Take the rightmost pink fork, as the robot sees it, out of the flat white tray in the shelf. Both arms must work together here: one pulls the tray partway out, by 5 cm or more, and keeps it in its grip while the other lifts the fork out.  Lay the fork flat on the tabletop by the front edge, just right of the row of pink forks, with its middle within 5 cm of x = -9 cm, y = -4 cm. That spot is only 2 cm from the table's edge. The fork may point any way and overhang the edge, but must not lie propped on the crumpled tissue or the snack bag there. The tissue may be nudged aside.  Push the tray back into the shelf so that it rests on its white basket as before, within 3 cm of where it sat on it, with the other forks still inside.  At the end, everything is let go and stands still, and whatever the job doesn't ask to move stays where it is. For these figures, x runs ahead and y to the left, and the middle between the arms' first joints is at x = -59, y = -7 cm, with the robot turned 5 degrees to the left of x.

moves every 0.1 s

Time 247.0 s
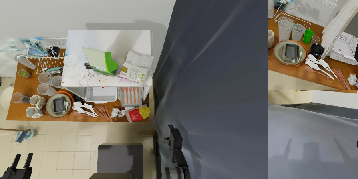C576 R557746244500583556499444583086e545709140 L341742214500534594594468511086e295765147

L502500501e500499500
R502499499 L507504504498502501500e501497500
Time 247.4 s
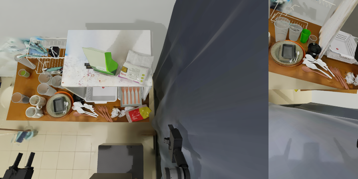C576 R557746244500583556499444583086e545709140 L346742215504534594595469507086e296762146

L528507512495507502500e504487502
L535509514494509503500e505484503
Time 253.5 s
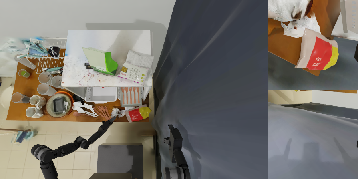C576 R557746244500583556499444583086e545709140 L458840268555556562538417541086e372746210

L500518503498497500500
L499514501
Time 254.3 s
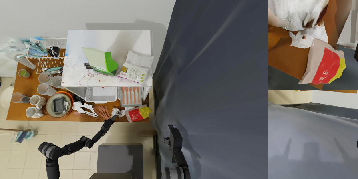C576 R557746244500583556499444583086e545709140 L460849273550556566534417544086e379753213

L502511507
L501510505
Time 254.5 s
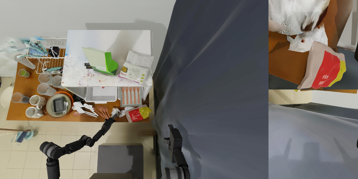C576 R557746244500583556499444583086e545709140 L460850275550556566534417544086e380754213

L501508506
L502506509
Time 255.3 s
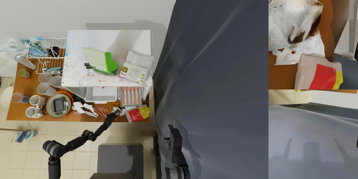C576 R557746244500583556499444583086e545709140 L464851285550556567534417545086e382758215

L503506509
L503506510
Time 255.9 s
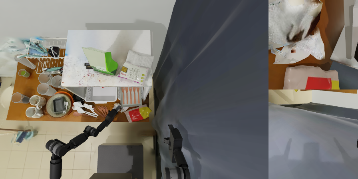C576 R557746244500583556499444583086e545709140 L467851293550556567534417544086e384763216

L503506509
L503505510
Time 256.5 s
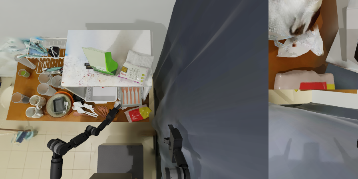C576 R557746244500583556499444583086e545709140 L468849294551550570530413540086e383766217

L494478474512496492500
L506479486512496492500
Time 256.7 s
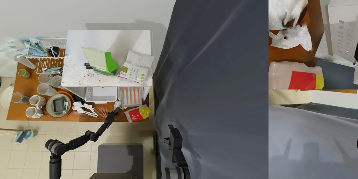C576 R557746244500583556499444583086e545709140 L467842290551538577522408531086e381765217

L510481488512496492500
L510483487512496492500
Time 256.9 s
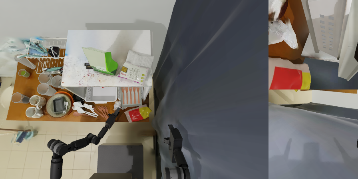C576 R557746244500583556499444583086e545709140 L470836288551527582515404522086e384767216

L510482487513496492500
L510482487512496493500
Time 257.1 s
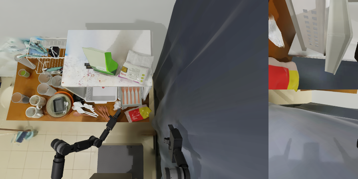C576 R557746244500583556499444583086e545709140 L472831285550514586508401512086e388770216

L510482488512496492500e509527501
L510482488512496492500e508532501
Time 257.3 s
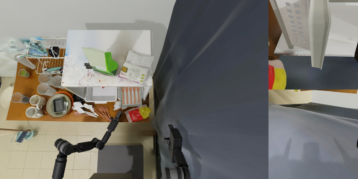C576 R557746244500583556499444583086e545709140 L475825283547502588501400502086e390775216

L505495492505497496500
L501504497
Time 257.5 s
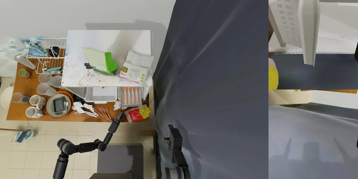C576 R557746244500583556499444583086e545709140 L476824281547498588499400499086e392778216

L499506499
L498505499
L498505499
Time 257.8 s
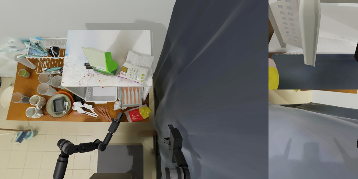C576 R557746244500583556499444583086e545709140 L476824281546498589499400499086e392778216

L499503500
L499503500
L499503500
L499503500
L499504499
L499504499
L499503500
L499503500
L499503499
L499503499
L499503500
L499503500
L499503500
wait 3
R500502502500499499500e500500502
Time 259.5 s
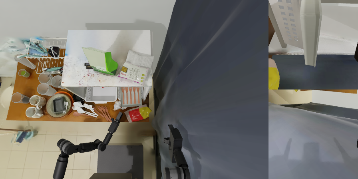C576 R557746245500583556498444583086e545709141 L476824281546499589499400499086e391778216

R501508510499497495500e500500508
R503517519497494490500e501500518
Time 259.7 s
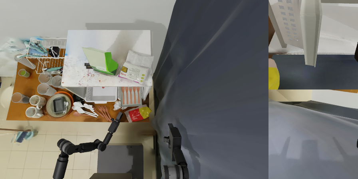C576 R558748247503583555493445583086e545708143 L476824281546499589499400499086e391778216

R503525528496490486500e501500525
R501532535496486483500e501502531
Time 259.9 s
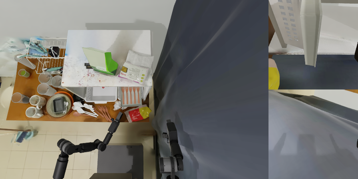C576 R558754254508584553478449583086e545709149 L476824281546499589499400499086e391778216

R497538540495483481500e501504536
R492543544495480479500e500506541
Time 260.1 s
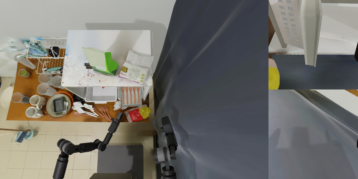C576 R557762264514584552459457581086e545710157 L476824281546499589499400499086e391778216

R485547547495476479500e500510543
R476551547495472480500e500513545
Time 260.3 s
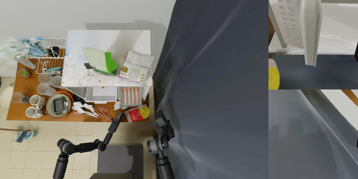C576 R553773274517584552438468572086e545712166 L476824281546499589499400499086e391778216

R468553545496470481500e500516544
R460555541497469483500e500519542
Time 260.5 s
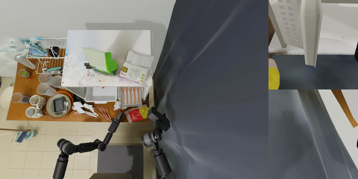C576 R545784284517583554419480555086e545716175 L476824281546499589499400499086e391778216

R454554535497469486500e499521540
R450551528498470489500e499522536
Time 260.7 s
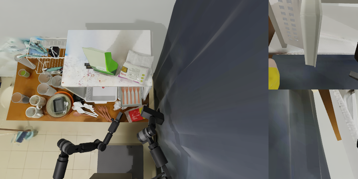C576 R535796291512582556407490535086e545720184 L476824281546499589499400499086e391778216

R449547521499472491500e499522531
R451541515499475494500e499521527
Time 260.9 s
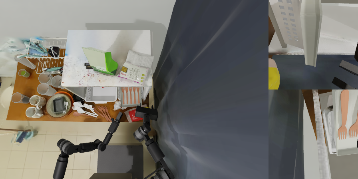C576 R524805295505582557401496514086e545725190 L476824281546499589499400499086e391778216

R458533509500480496500e499517521
R469524505500486497500e499513514
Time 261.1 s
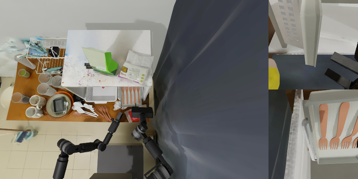C576 R515812296500582557400499501086e545728194 L476824281546499589499400499086e391778216

R482513502500492499500e499508508
R494505500e500502502
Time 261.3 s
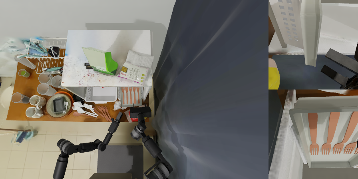C576 R512814297497582557400499496086e545730196 L476824281546499589499400499086e391778216

hold
hold
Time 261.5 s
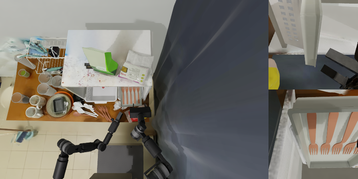C576 R512814297497582557400499496086e545729196 L476824281546499589499400499086e391778216

hold
hold
R500501500500500500460 L503500505500501500464
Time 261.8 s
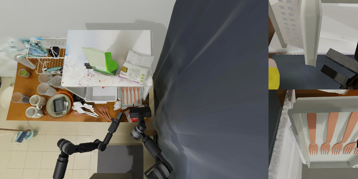C576 R512814297497582557400499496074e545729196 L476825282546499589499400499075e391778216

R500500500500500500460 L505500511500500500464
R500500500500500500460 L505500513500500500487
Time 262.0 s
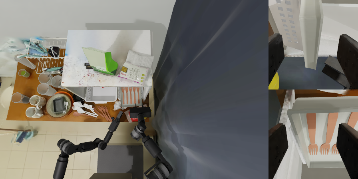C576 R512814297497582557400499496037e545729196 L477824285546499589499400499050e391779216

R500500500500500500476 L506500512e494512502
R500500500500500500494e511503505 L505500511e493515503
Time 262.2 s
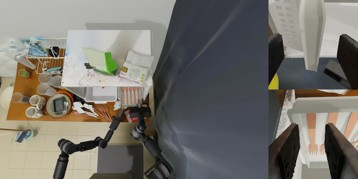C576 R512814297497582558400499496022e545730196 L478825287547499588499400500050e391781216

Re513504507 L504501511
L506500511
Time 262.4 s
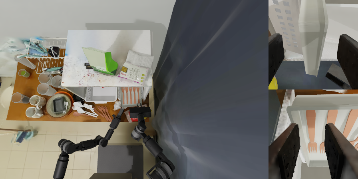C576 R512814297497582558400499495022e548730197 L479825290546499589499400499050e390783216

L506500513
L506500512e499512500
